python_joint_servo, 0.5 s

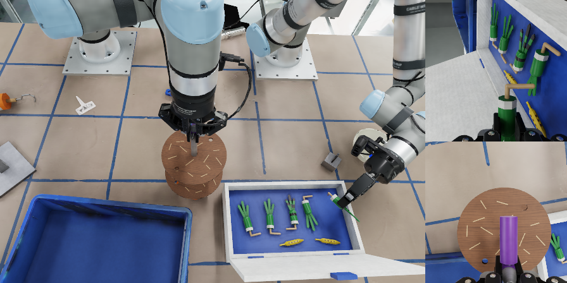R joints 113 -66 64 -89 -90 -147, 570 6 303, 0 1 -100, 18 98 0, 15. L joints -52 -121 -114 -32 20 184, 667 393 132, 57 -75 -34, -10 35 -93, 18. Camera 878 10 813, -50 6 -86, 2 100 6
right.servo_j([1.977, -1.159, 1.123, -1.554, -1.569, -2.571])
right.gripper.move(0.015)
left.servo_j([-0.915, -2.108, -1.993, -0.559, 0.341, 3.218])
left.gripper.move(0.018)

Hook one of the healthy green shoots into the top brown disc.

right.gripper.move(0.000)
left.servo_j([-0.906, -2.131, -2.015, -0.464, 0.294, 3.148])
left.gripper.move(0.000)
